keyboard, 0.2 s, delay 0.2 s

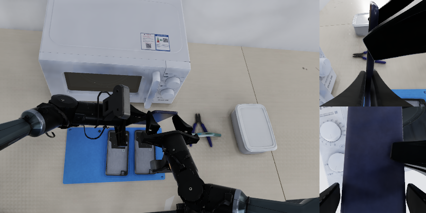R 139 622 269, -23 34 91, -95 -28 -13, 76. L 91 658 282, 90 39 16, 10 17 -98, 6. Camera 867, 19 88 43, 98 -21 0

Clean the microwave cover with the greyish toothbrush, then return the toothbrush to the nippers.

R> d7 f6 s17 k2 j1 z14 L> x6
